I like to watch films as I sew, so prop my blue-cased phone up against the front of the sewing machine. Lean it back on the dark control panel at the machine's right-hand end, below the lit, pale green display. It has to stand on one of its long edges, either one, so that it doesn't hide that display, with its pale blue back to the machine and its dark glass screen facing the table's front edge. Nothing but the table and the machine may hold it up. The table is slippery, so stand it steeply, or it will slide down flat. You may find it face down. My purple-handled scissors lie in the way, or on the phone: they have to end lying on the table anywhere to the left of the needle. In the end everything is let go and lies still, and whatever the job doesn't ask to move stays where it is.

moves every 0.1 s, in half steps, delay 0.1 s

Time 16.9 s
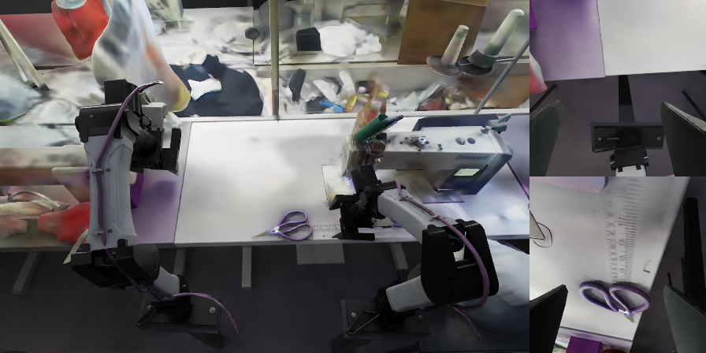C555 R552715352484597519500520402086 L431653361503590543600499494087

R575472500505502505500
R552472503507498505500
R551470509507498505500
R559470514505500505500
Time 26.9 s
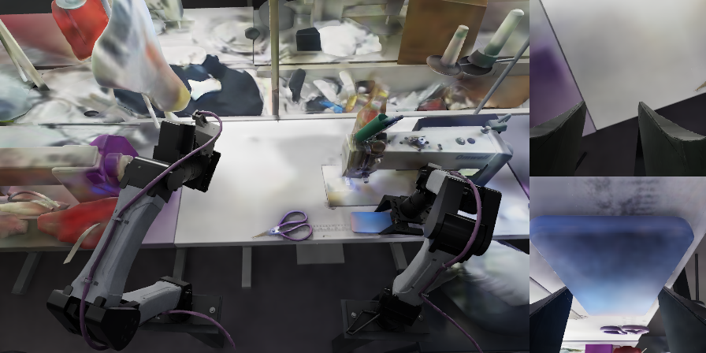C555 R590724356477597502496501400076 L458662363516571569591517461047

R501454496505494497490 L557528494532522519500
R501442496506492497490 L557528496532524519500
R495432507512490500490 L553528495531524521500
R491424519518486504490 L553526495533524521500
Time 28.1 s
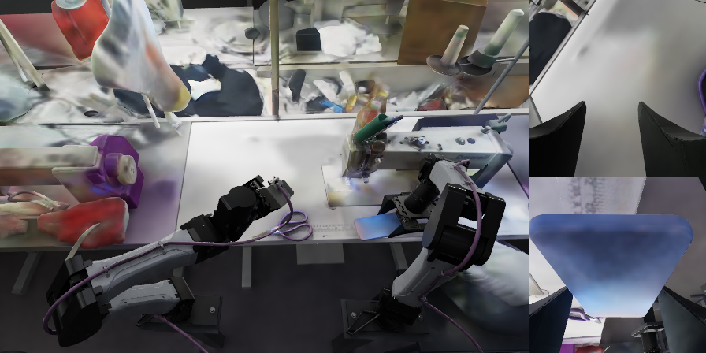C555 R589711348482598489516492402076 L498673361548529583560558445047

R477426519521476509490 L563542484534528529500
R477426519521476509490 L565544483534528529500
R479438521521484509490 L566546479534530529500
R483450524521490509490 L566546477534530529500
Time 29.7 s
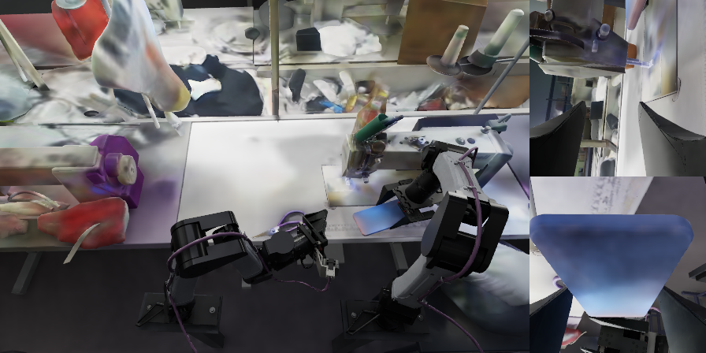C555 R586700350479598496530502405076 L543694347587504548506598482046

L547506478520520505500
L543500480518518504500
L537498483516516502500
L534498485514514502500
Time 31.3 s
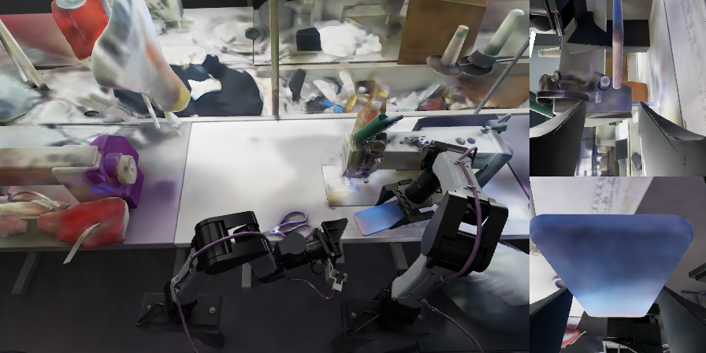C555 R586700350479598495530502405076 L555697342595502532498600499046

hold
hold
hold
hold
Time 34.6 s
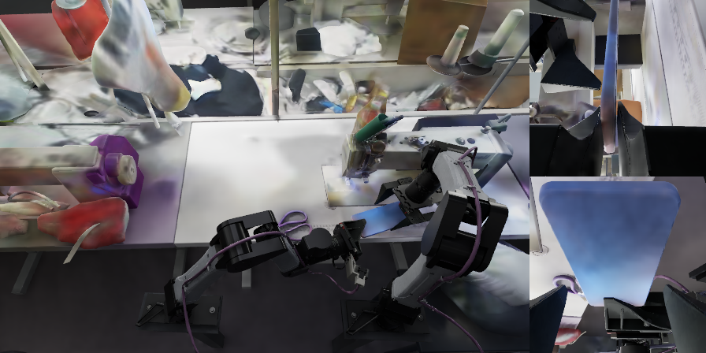C555 R586700350479598495531502405086 L572702347595505532495600498009

R502474498505502477500 L500474500
R508470499508504475500 L500478500
R512474500506504475500 L500488500
R510474499506504475500
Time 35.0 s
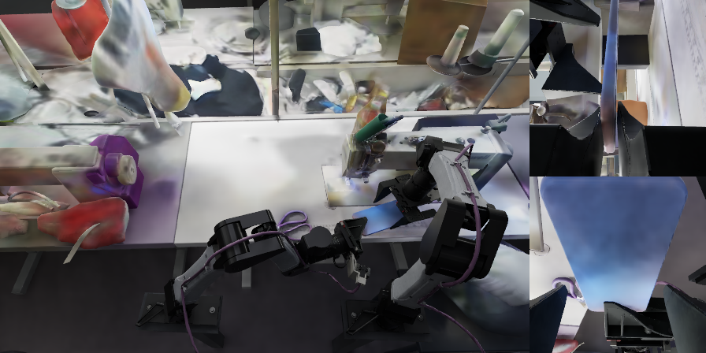C555 R585697350487599498532502405086 L572698347595502532498600499009

R510474499506504475500 L500506500
R512480500505504480500 L500506500
R514480500508504473500 L500506500
R514480500509502463500 L500506500
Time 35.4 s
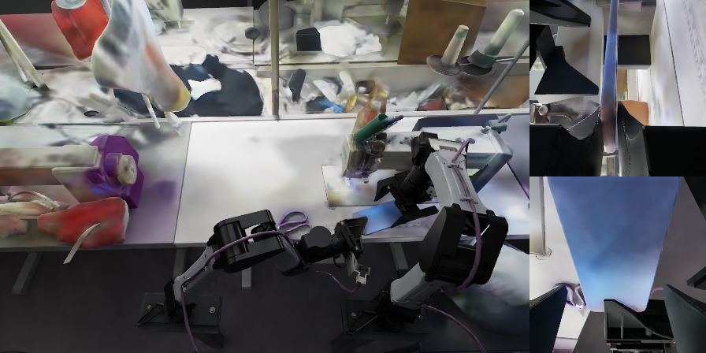C555 R585694350495600500532501405086 L572698347595502532498600499009

R514480500514502456500 L500506500478500495493
R518486499514506454500 L500506498456502486493
R523496497513508453500 L500504500419502475493
R523502491508508455500 L500498498392502465493
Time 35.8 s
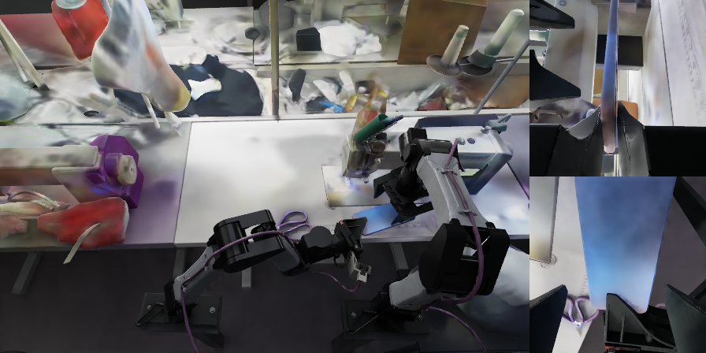C555 R584691351514599508534503406086 L572699347595503532501599487009

R523504491505508466500 L501492496371500456493
R523504493503508476500 L500490498359500452493
R521504495502508484500 L500496502351500451493
R515506494501506490500 L501500504348500449493
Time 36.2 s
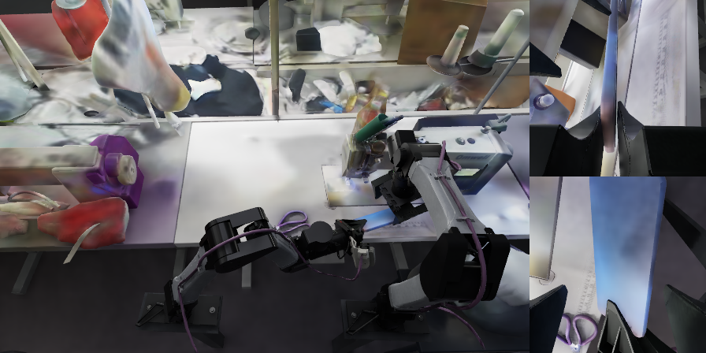C555 R585690350527596510533501406086 L572699346595503532517578440009

R513506494501504492500 L504498501346502448493
R511506493499502492500 L507492495344504446493
R509502495499502494500 L509484491344504444493
R506502497 L511478491344504444493
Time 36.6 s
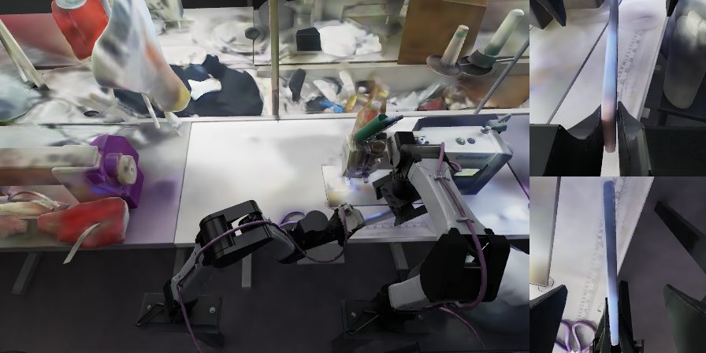C555 R587691350530595510531500405086 L570702347594505533533501406009

L511478491344504444493
L513480494342504444493
L513486496348504445493
L512502498351504451493
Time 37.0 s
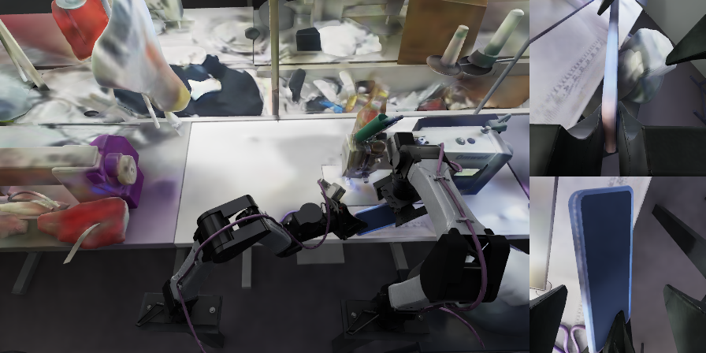C555 R587691349532594509531499405086 L570699346595503532527437427009

L512518500370506462493
L510526503385506468493
L509522505422504479493
L509518509451502487493
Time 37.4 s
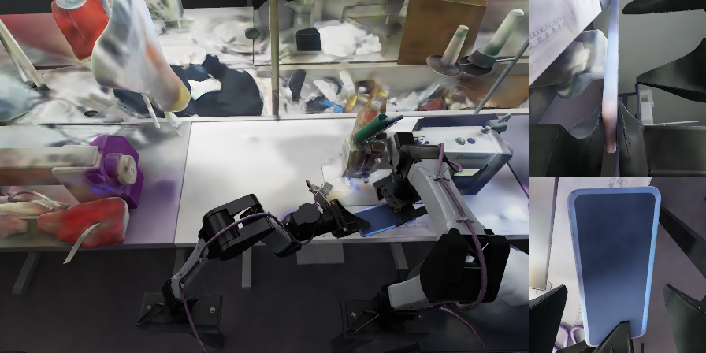C555 R587691349532594510531499405086 L571697344595501531506401485009

L509518511475502494493
L509522511484502498493
L509524511490502499493
L509524511492502501493
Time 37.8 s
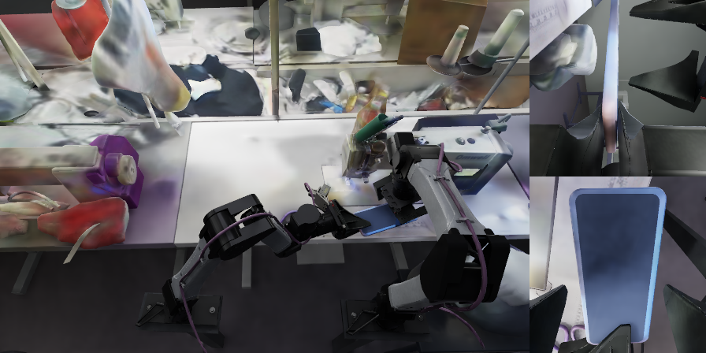C555 R587691349532594510531499405086 L571696344595501531502400498009

L505522509494502501493
L501514504
L502506502
hold
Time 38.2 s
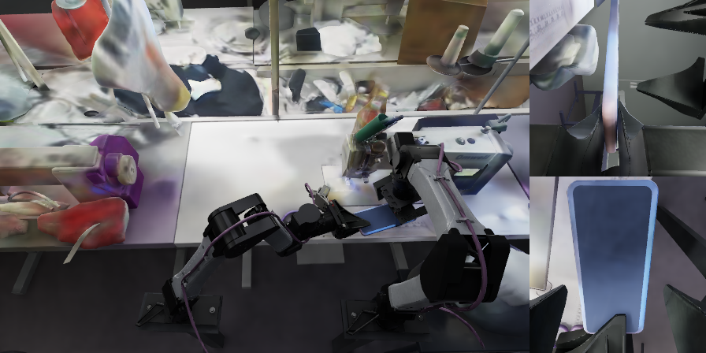C555 R587691349532594510531499405086 L572699345595502531501400501009

hold
hold
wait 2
R501510504500502502500
R505520507
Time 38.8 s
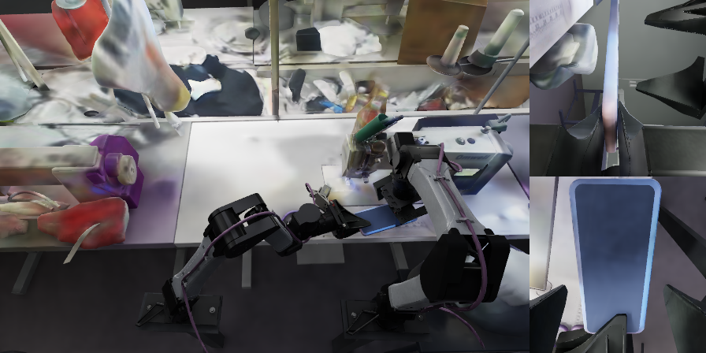C555 R587691350532594510531500405086 L572699345595502530501400502009

R505526505498504502500
R506524501496504501500
R506522501496504501500
R506524499496504501500
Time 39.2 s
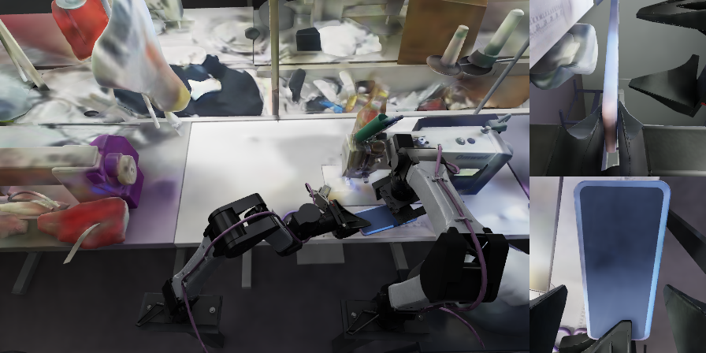C555 R587694351531594512531501405086 L572699345595502530501400502009

R506528497496504501500
R506528497494504501500
R506524497494504501500
R506518499496504501500
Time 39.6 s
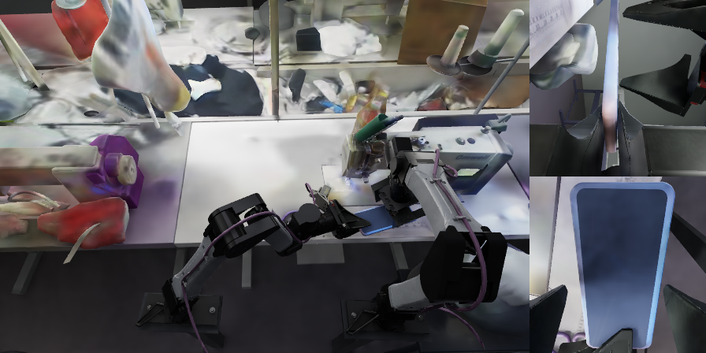C555 R587696351531594511531501405086 L572699345595502530501400502009

R506516499496504501500
R504512499496504501500
R505510497494504499500
R504510499494504499500
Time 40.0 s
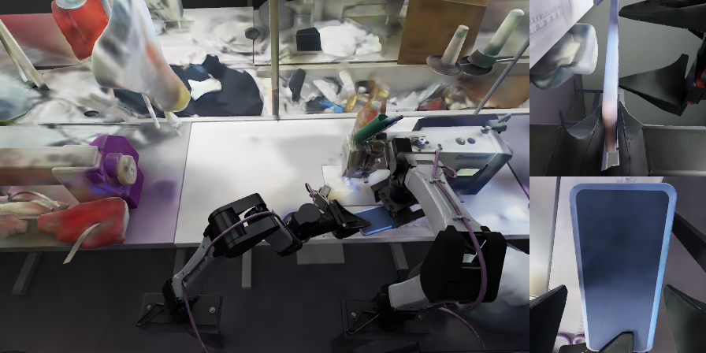C555 R587697351531594512530502405086 L572699345595502530501400502009

R504510499496504499500
R504508499
R505506497
R504504499
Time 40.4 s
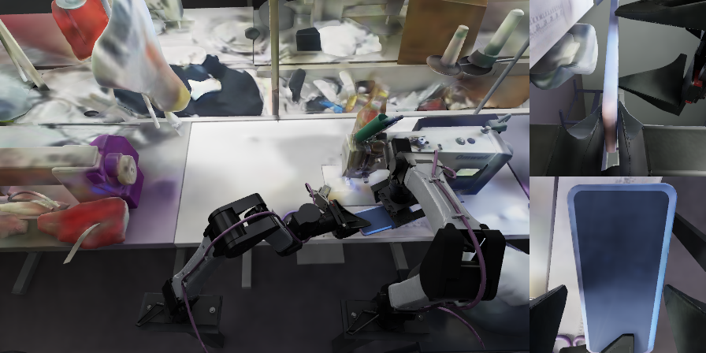C555 R587698351531594510529501404086 L572699345595502530501400502009

R504504499
hold
hold
hold
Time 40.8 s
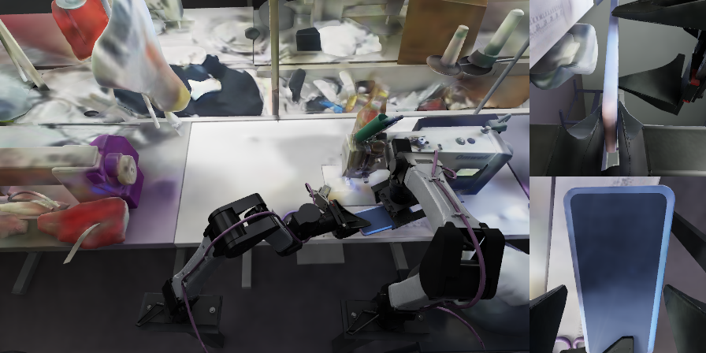C555 R588698351531595509529500404086 L572699345595502530501400502009

hold
R502498500500500500470
R500498500500500500470
R500498502500500500482
R500498502500500500482 L501500496
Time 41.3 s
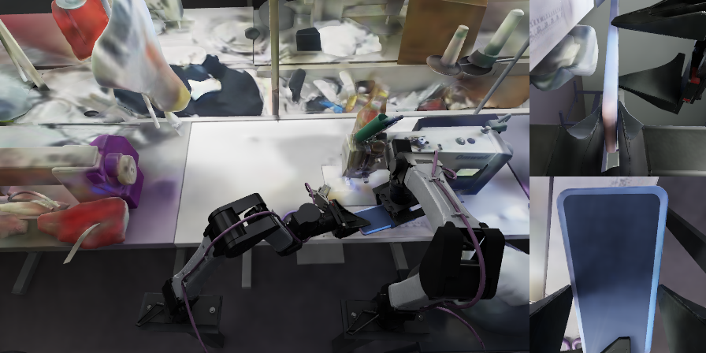C555 R588699350531595509529500404075 L572699346595502531501400502009

R500498502500500500482 L501500496
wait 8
R500496502
R500496502
R499496504
R499496504
R500498502
hold
hold
L500500498502500502538
L500500498502500500538
L500506500499500504526
L498512502
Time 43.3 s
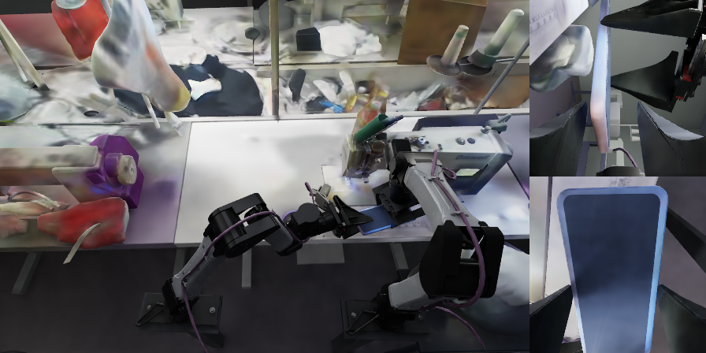C555 R588699350531595508528499404075 L572697346595499531499400500045

L498512502499498506500
L498506500
L498504500
L498504502
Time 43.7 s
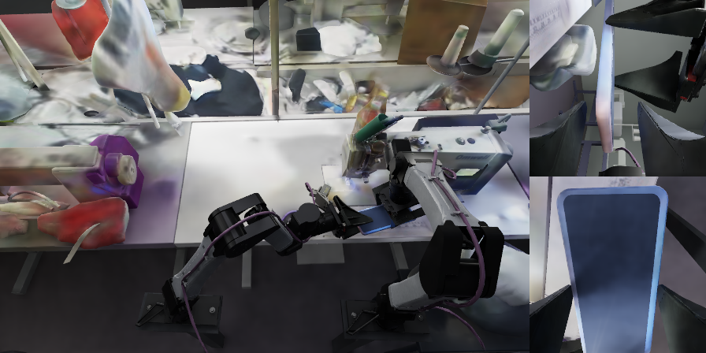C555 R588699350531595508528499404075 L572698346595501530501400500045

R527496510508498501490 L475502494
R556498520514498504490 L453502487
R578502523523500505490 L440504482
R579508513525498508490 L440508484
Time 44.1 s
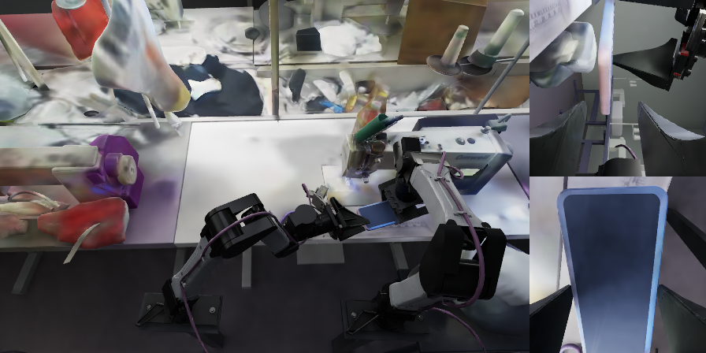C555 R594699355531594514525506403075 L569698344595500530500400500045

R558512502523494507490 L447512489
R553516499527494510490 L464512497
R554518505535494511490 L480510501
R534512503525494510490 L488510502
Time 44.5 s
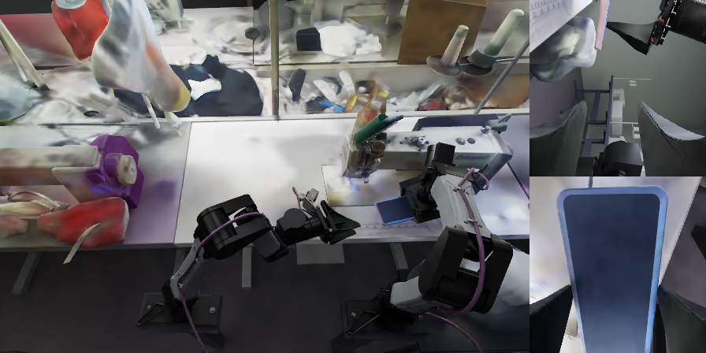C555 R607700358531591526521520404075 L563698341595501531501400500045

R532514502527494510490 L488508502
R539514513537494511490 L488508502
R529508510531496510490 L488508502
R529510508531496510490 L492508503
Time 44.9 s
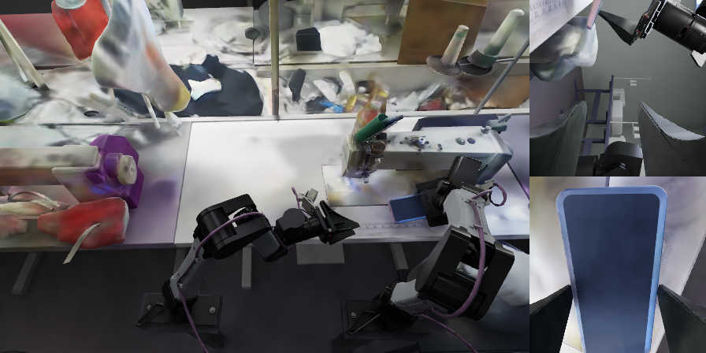C555 R618703360531586541517538409075 L562698341595501531501400500045

R536512519541494512490 L496504499
R553512524549498513490
R554520520548498515490
R543530522546496518490
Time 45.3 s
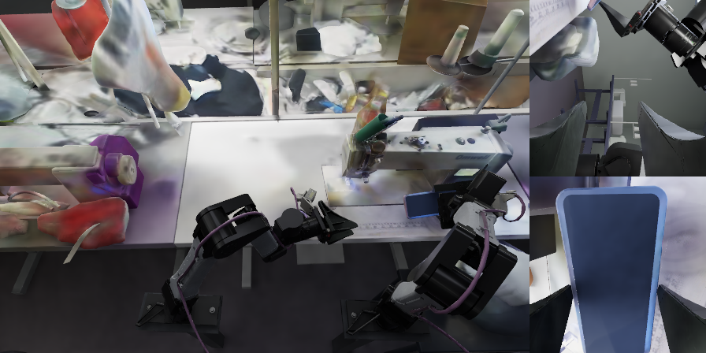C555 R632703363536573558512558420075 L561698342595501531501400501045

R539530524548494521490
R539524526550496521490
R537520525551496523490
R510514517537494523490
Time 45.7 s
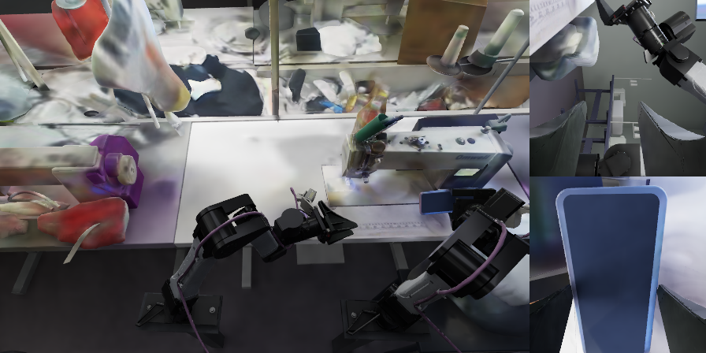C555 R646707367539557573509576436075 L561698342595501531501400501045

R504514517533492523490
R505506519536492517490
R514504518536494515490
R503508508526494518490
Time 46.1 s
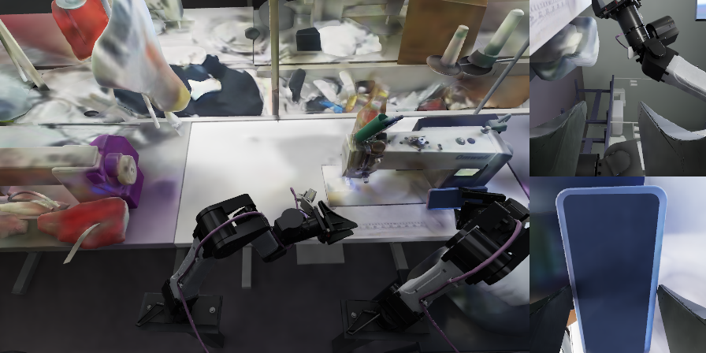C555 R654709370539544581505587450075 L561698342595501531501400501045

R494508511520492517490
R496502516518490513490
R500496518517490508490
R502492516517492506490
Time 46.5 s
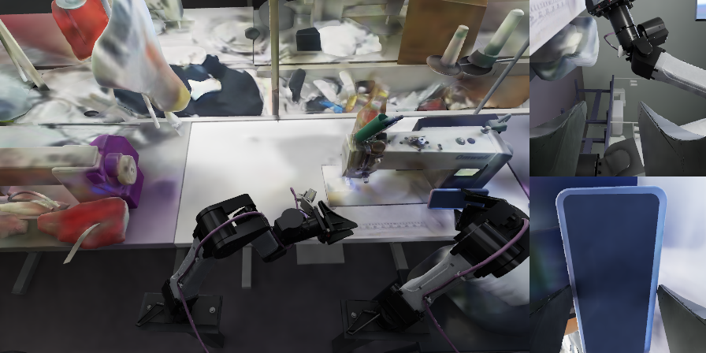C555 R655713371538541583499590456075 L561698342595501531501400501045

R507484519518492502490
R509480521518492502490
R509482519516492502490
R506482515514492502490
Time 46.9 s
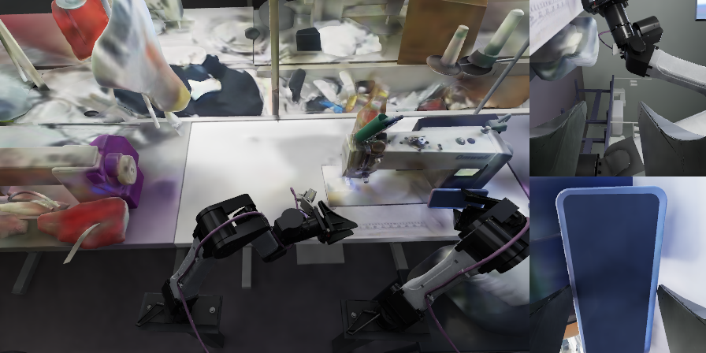C555 R657714372538539584497591459075 L561698342595501531501400501045

R500482512512492502490
R497482510512492502490
R497482510510492499490
R497482510510492499490
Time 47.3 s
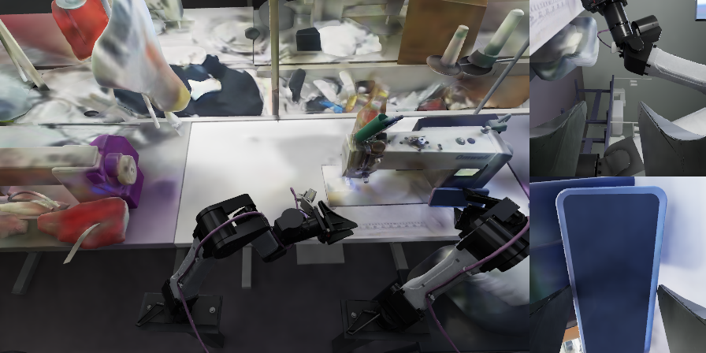C555 R658715373538538585496592461075 L561698342595501531501400501045

R495482507510490499490
R495484507508492501490
R495488505506494501490
R497492504
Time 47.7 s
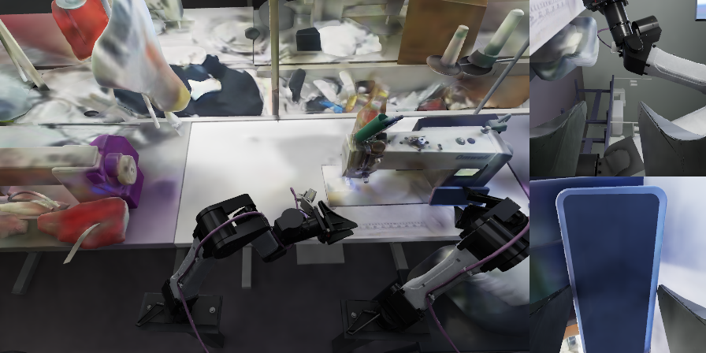C555 R658713374535535587497593464075 L561698342595501531501400501045

R500496502
hold
hold
hold
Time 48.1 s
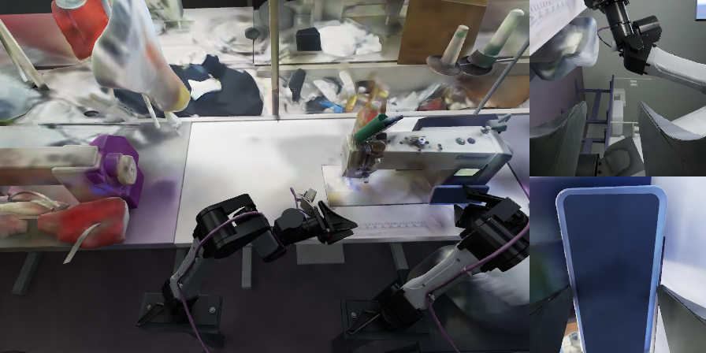C555 R657712374534534588497594465075 L561698342595501531501400501045

R502504502
R499508508
R497514510
R497518510498498500490
R497520510
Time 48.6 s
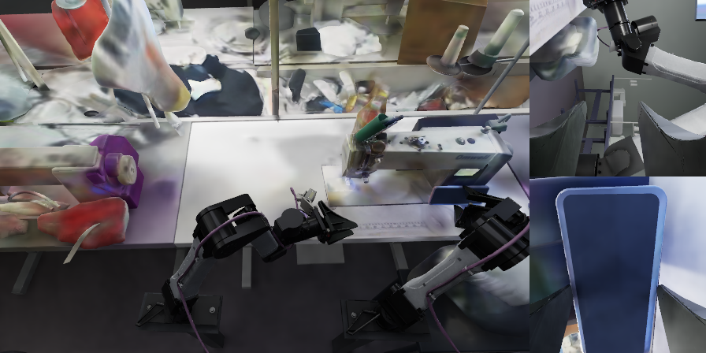C555 R658713374534533588498594466075 L561698342595501531501400501045

R495514509
R495510507
R493510505
R493510505
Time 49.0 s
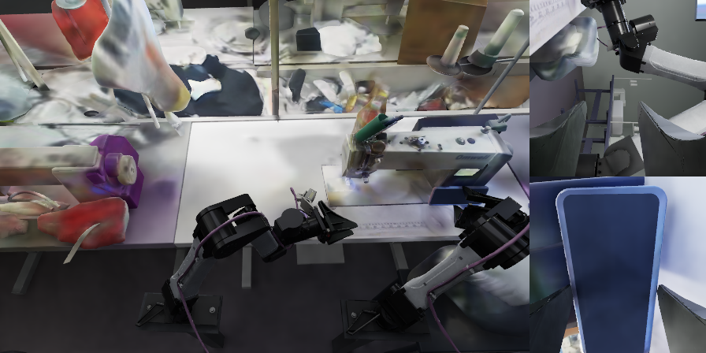C555 R658714375534533588498594466075 L561698342595501531501400501045

R494510503
R491510505
R494510503
R494508503
R494508503
R494508501
R494508499
R496508499
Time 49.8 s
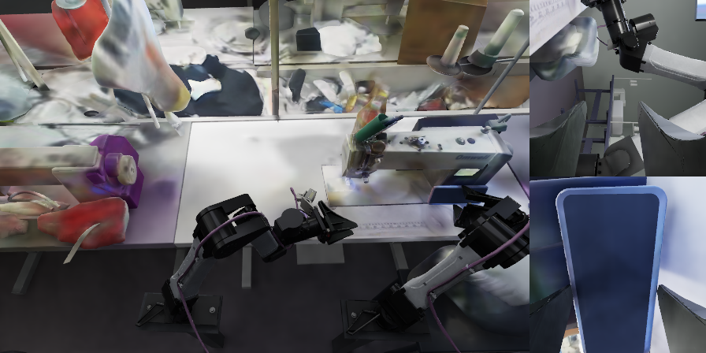C555 R658714376534533588498594466075 L561698342595501531501400501045

R496508497
R496508497
R496508497
R496508497
R496508497
R496508497
R496508497
R496506497
R496504499498500502514
R496500499498500502508
R498498500500500502506
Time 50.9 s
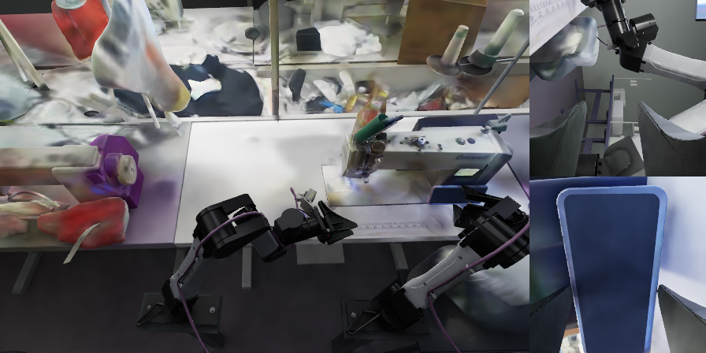C555 R658714376534532588499594466079 L561698342595501531501400501045

R497504495
R498504488
R497504481
R499504482
R497504475
R496504469
R494504469
R495498465502502502500
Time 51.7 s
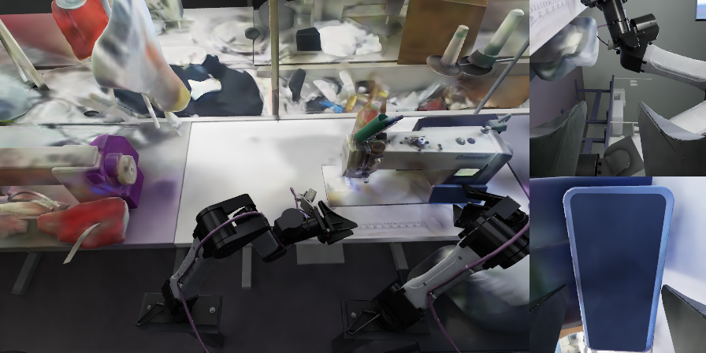C555 R658713376534532589499594466082 L561698342595501531501400501045

R497492465
R498492467
R502492474
R503492478
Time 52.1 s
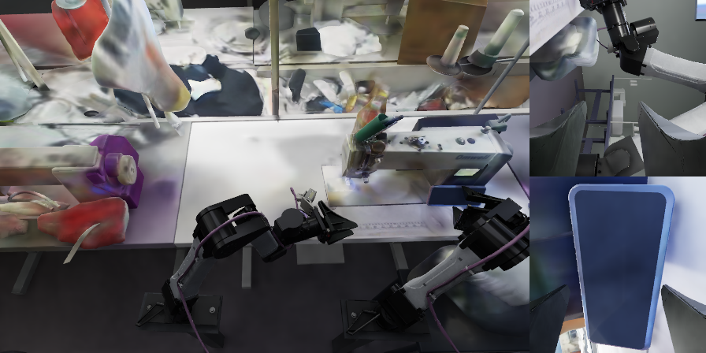C555 R657713374533532589499594467082 L561698342595501531501400501045

R503492478
R503492478
R503492478
R504492484
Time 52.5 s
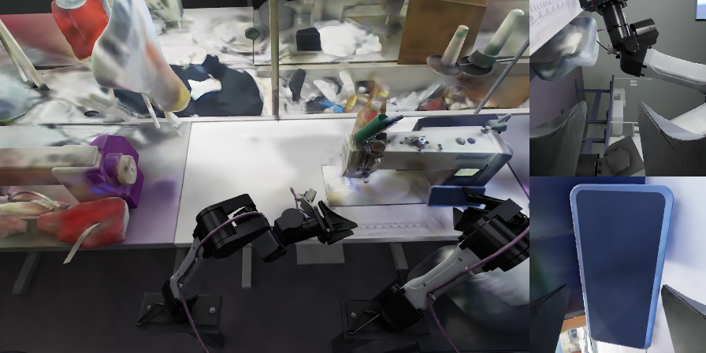C555 R657714372534532589499594467082 L561698342595501531501400501045

R503492492
R502492498
R502492500
R502492500
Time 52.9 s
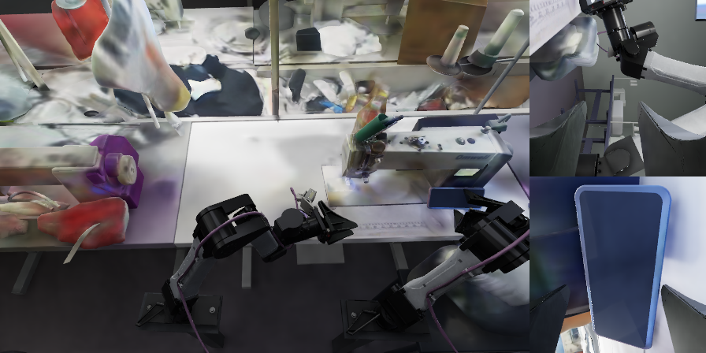C555 R657714371534532588498594466082 L561698342595501531501400501045

R502492500
R502492502
R502492502
R502492502
R502492502
R502492502
R502492502
R502488500
R502482498
R502482498
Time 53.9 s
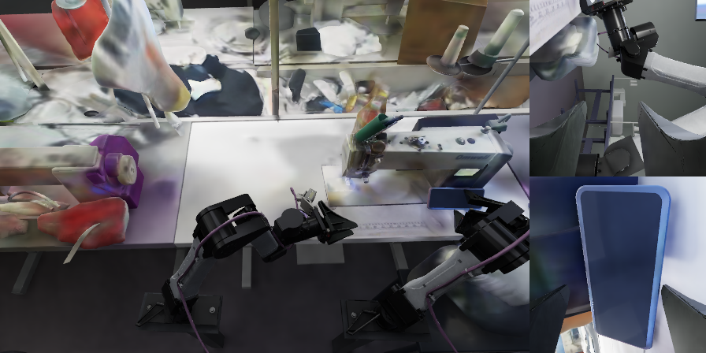C555 R657713370534533588497594466082 L561698342595501531501400501045

R502484500
R501486510
R501488518
R501490522505498497500
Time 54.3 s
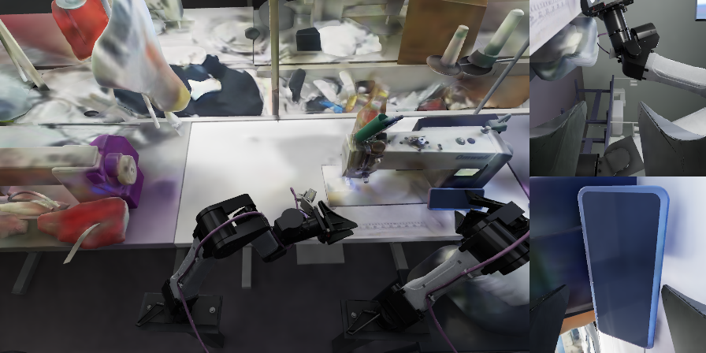C555 R657713370535534588496594465083 L561698342595501531501400501045

R503492525
R502492531
R501494535504496499500
R499494538506496499500
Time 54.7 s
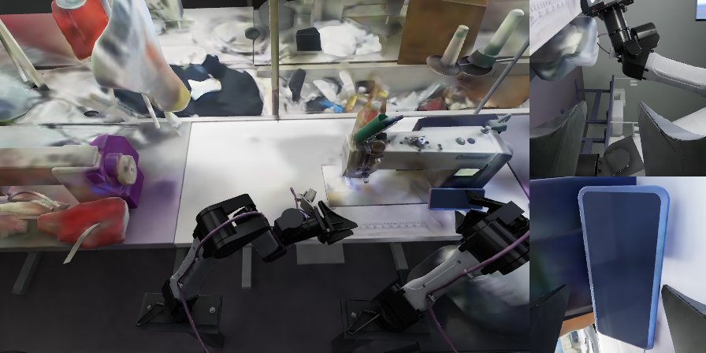C555 R658713370536534587496594465083 L561698342595501531501400501045

R500494542506496499500
R500496544506494499500
R500496546506494501500
R500496540506494501500
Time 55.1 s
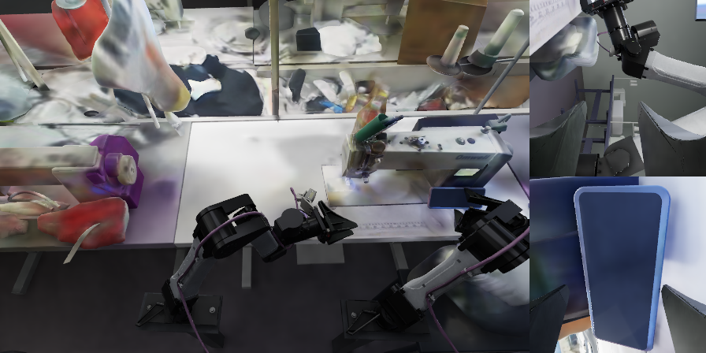C555 R657713371537534587497594465083 L561698342595501531501400501045

R501494536506494501500
R502494531506494501500
R502494531506494501500
R502494531506494501500
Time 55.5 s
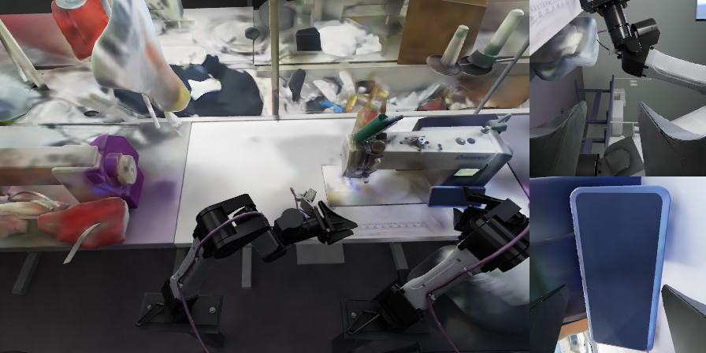C555 R657713372536534587497594465083 L561698342595501531501400501045

R502494531506494501500
R499496524504496501500
R498496512
R499496506
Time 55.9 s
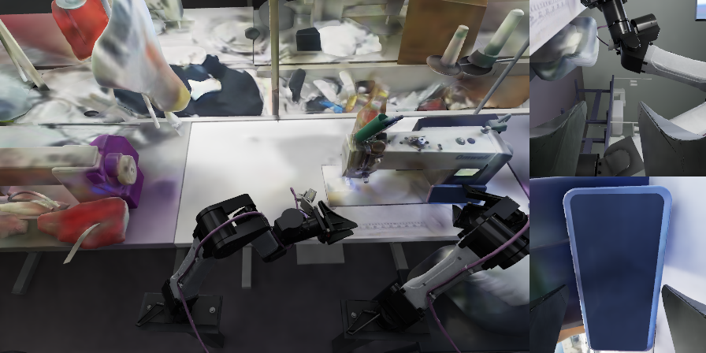C555 R657713376534533588497594466083 L561698342595501531501400501045

R502496502
hold
hold
hold
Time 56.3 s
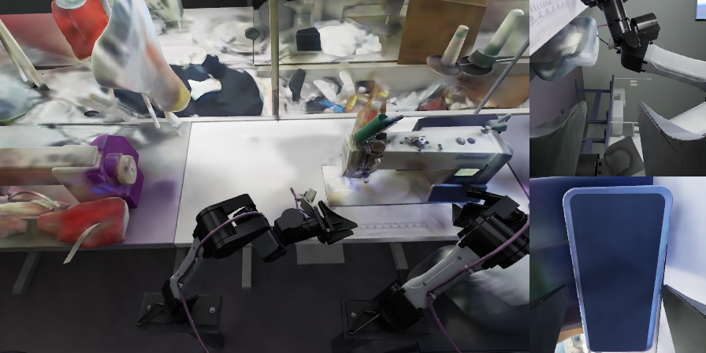C555 R657713376534532588497594467083 L561698342595501531501400501045

hold
R500506500
R500514500496500499500
R500514500
R498510498
R499510490
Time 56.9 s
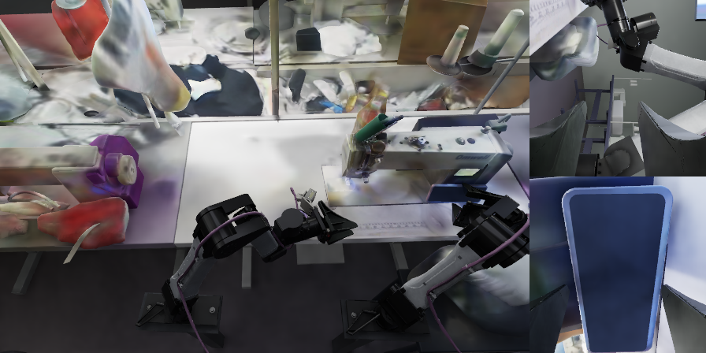C555 R658713377534532588498594467083 L561698342595501531501400501045

R500510484
R499510478
R500510470
R496506467
R499504464498500500500
R497496463
